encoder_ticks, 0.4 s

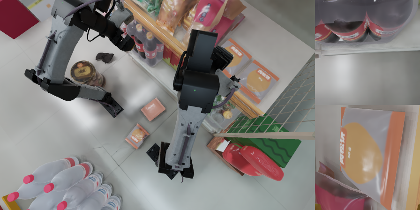R joints 35 107 142 -82 37 112, 387 -99 537, 80 -17 -57, -59 -5 -81, 61. L joints 12 76 98 -83 7 12, 276 291 435, 50 -1 -87, -2 -100 -1, 94. Camera 83 -112 939, 16 15 -98, 71 -70 1
2450,3260,3668,1116,2473,3321,61,2184,2913,3165,1103,2122,2185,94

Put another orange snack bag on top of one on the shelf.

2543,3178,3480,1077,2503,3228,62,2071,2901,3079,1079,2066,2094,87
